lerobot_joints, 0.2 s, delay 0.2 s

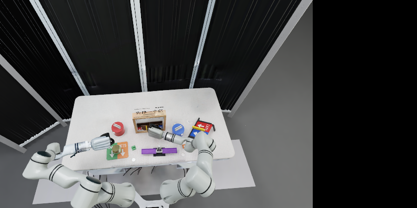R joints 56 -101 -3 -54 -105 62 -65, 465 -47 59, 74 1 -67, -1 100 0, 13, tips -14 99 104, -32 113 132, -29 87 77, -41 86 60, -60 81 54. L joints -33 -62 -5 -67 146 83 33, 346 249 164, 51 -11 -85, -20 -98 0, 20, tips 16 95 109, 41 112 136, 36 84 80, 49 85 63, 64 81 53. Camera -121 -46 1233, 55 -2 -83, -6 -100 -1
{"right_j1.pos": 56.2, "right_j2.pos": -101.0, "right_j3.pos": -2.8, "right_j4.pos": -53.6, "right_j5.pos": -105.3, "right_j6.pos": 62.3, "right_j7.pos": -64.8, "right_grip.pos": 13, "right_thumb_x.pos": -14.2, "right_thumb_y.pos": 99.3, "right_thumb_z.pos": 104.3, "right_index_x.pos": -31.6, "right_index_y.pos": 113.4, "right_index_z.pos": 131.6, "right_middle_x.pos": -28.6, "right_middle_y.pos": 86.8, "right_middle_z.pos": 77.4, "right_ring_x.pos": -40.9, "right_ring_y.pos": 85.9, "right_ring_z.pos": 60.0, "right_little_x.pos": -59.9, "right_little_y.pos": 80.7, "right_little_z.pos": 54.5, "left_j1.pos": -32.7, "left_j2.pos": -61.8, "left_j3.pos": -5.3, "left_j4.pos": -66.9, "left_j5.pos": 146.0, "left_j6.pos": 82.7, "left_j7.pos": 32.9, "left_grip.pos": 19, "left_thumb_x.pos": 15.7, "left_thumb_y.pos": 95.3, "left_thumb_z.pos": 109.2, "left_index_x.pos": 41.0, "left_index_y.pos": 112.3, "left_index_z.pos": 136.3, "left_middle_x.pos": 35.5, "left_middle_y.pos": 84.2, "left_middle_z.pos": 80.4, "left_ring_x.pos": 48.5, "left_ring_y.pos": 85.3, "left_ring_z.pos": 63.3, "left_little_x.pos": 64.2, "left_little_y.pos": 81.2, "left_little_z.pos": 53.3}

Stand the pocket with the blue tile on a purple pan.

{"right_j1.pos": 56.4, "right_j2.pos": -101.5, "right_j3.pos": -2.9, "right_j4.pos": -52.5, "right_j5.pos": -105.4, "right_j6.pos": 62.5, "right_j7.pos": -64.0, "right_grip.pos": 0, "right_thumb_x.pos": -13.4, "right_thumb_y.pos": 100.3, "right_thumb_z.pos": 101.9, "right_index_x.pos": -31.1, "right_index_y.pos": 110.0, "right_index_z.pos": 130.1, "right_middle_x.pos": -28.6, "right_middle_y.pos": 86.8, "right_middle_z.pos": 77.4, "right_ring_x.pos": -40.9, "right_ring_y.pos": 85.9, "right_ring_z.pos": 60.0, "right_little_x.pos": -59.9, "right_little_y.pos": 80.7, "right_little_z.pos": 54.5, "left_j1.pos": -32.7, "left_j2.pos": -61.8, "left_j3.pos": -5.3, "left_j4.pos": -66.9, "left_j5.pos": 146.0, "left_j6.pos": 82.7, "left_j7.pos": 32.9, "left_grip.pos": 18, "left_thumb_x.pos": 15.7, "left_thumb_y.pos": 95.3, "left_thumb_z.pos": 109.3, "left_index_x.pos": 41.1, "left_index_y.pos": 112.5, "left_index_z.pos": 136.4, "left_middle_x.pos": 35.5, "left_middle_y.pos": 84.2, "left_middle_z.pos": 80.4, "left_ring_x.pos": 48.5, "left_ring_y.pos": 85.3, "left_ring_z.pos": 63.3, "left_little_x.pos": 64.2, "left_little_y.pos": 81.2, "left_little_z.pos": 53.3}
